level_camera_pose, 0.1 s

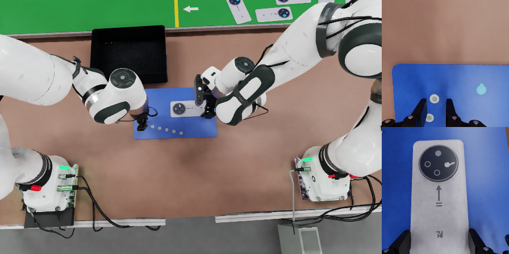R 52 1020 418, -34 94 -1, -5 -1 100, 73. L -188 996 345, 0 100 -2, -4 2 100, 27. Camera 1029, 0 95 31, 100 0 0
R513755354466594499495499600073 L453749336500600498496502600027

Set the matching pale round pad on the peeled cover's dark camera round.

R513755354466594499495499600060 L452749334499600499496501600026
